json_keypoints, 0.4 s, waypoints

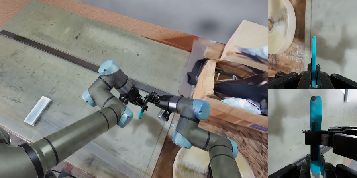R 574 66 169, 18 73 -66, 2 67 74, 20. L 522 67 163, 0 -58 -81, 2 81 -58, 10. Camera 220 -4 952, 42 19 -89, 40 -92 0
{"right": {"points": [552.2, -21.6, 248.6, 573.3, 52.2, 154.2, 574.3, 79.0, 183.8]}, "left": {"points": [522.6, 136.9, 260.8, 522.5, 78.9, 154.7, 521.8, 54.7, 172.2]}}

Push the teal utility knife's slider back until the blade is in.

{"right": {"points": [552.5, -21.8, 248.0, 573.8, 58.7, 161.1, 574.3, 72.2, 176.0]}, "left": {"points": [514.6, 136.5, 262.0, 514.6, 78.0, 156.2, 514.0, 54.2, 173.4]}}
